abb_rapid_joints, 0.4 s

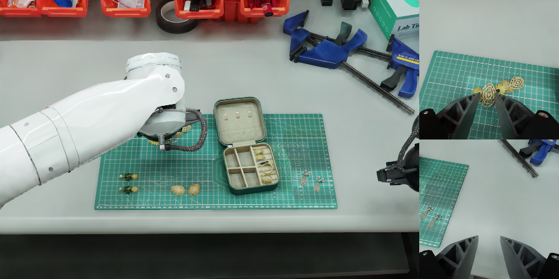R joints -98 6 103 -113 122 58 -31, 450 -353 84, 49 7 -87, 14 -99 0, 27. L joints -12 -66 13 -80 -158 23 69, 588 68 50, 45 4 -89, 9 -100 0, 18. Camera 2 0 850, 57 -3 -82, -4 -100 0
T_ROB_R: MoveAbsJ [-97.6,6.3,103.2,-112.9,122.2,58.2,-30.6], vmax, fine, tool0;
T_ROB_R: g_MoveTo 27.4;
T_ROB_L: MoveAbsJ [-12.2,-66.2,13.0,-80.0,-157.5,22.6,69.3], vmax, fine, tool0;
T_ROB_L: g_MoveTo 18.5;

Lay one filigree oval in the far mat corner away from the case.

T_ROB_R: g_MoveTo 28.0;
T_ROB_L: MoveAbsJ [-12.4,-56.3,14.4,-80.7,-146.5,39.4,54.2], vmax, fine, tool0;
T_ROB_L: g_MoveTo 14.4;
